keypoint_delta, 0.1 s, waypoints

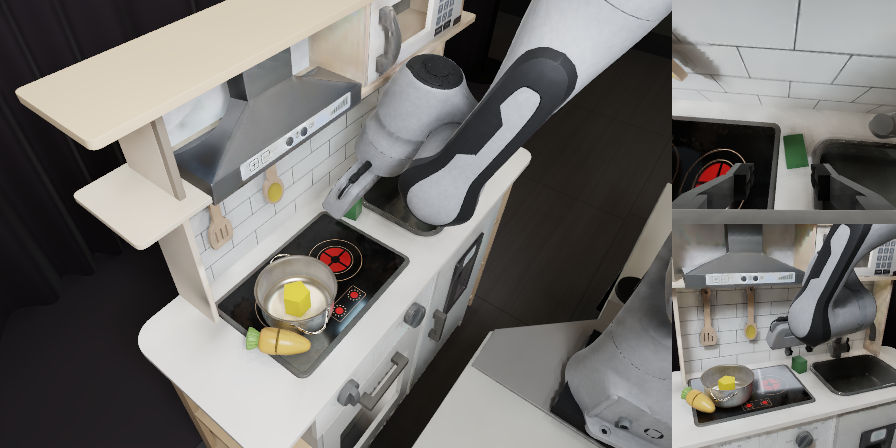R 30 558 613, -32 92 23, 57 0 82, 49. Camera 953, 0 72 69, 100 1 0

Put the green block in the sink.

R504501509502500505498500497
